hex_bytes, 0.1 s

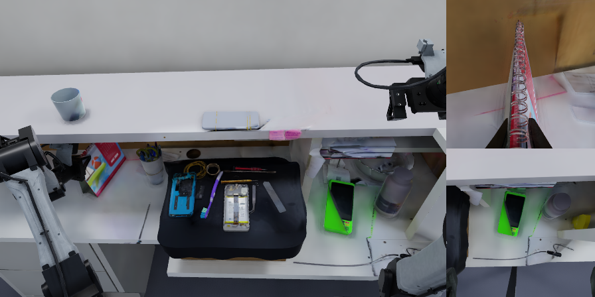R 372 387 512, 3 87 50, 100 -1 -4, 98. L -495 734 775, 28 27 92, 96 -1 -28, 13. Camera 872, -2 67 74, 100 3 0

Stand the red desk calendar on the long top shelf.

8008008008008008000008078317707E880980CFFF
